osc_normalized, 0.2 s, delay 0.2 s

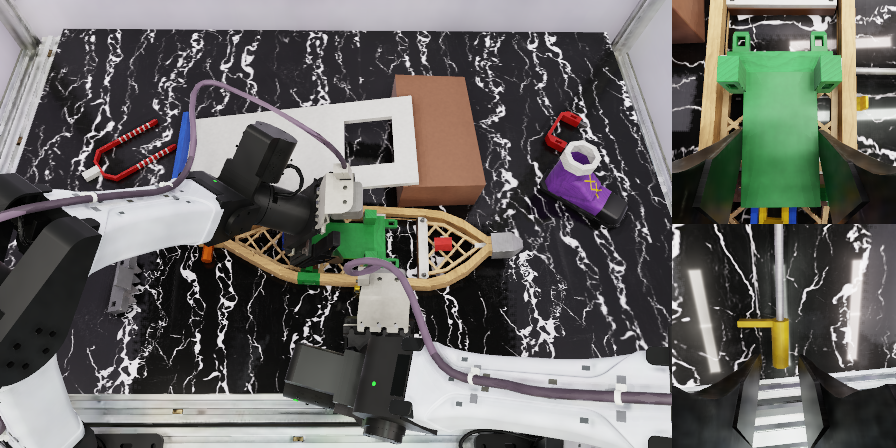R 118 -78 32, 51 -9 -86, -4 -100 8, 29. L 308 -24 41, 0 -83 -56, -100 3 -3, 58. Camera -10 -11 724, 45 -1 -89, 0 -100 1

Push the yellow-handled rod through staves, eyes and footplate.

[0.008, -0.002, -0.012, 0.000, 0.000, 0.000, 0.30, 0.000, 0.000, 0.000, 0.000, 0.000, 0.000, -0.05]
